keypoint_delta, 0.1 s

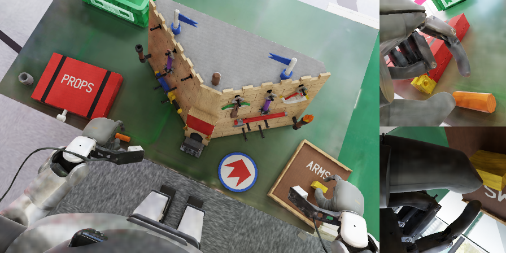R 406 898 32, 0 100 0, 58 0 81, 29, tips 97 97 121, 80 155 119, 44 105 59, 26 112 67, 5 111 69. L -229 930 196, 3 100 1, -33 2 -95, 27, tips 47 -103 136, 37 -156 131, 12 -108 69, -7 -113 76, -29 -111 74. Camera 974, 0 97 24, 100 0 0

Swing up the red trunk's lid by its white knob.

R500500500497500496503500504t500501500i500500500 L467491487517504519515492528t500500500i500501500
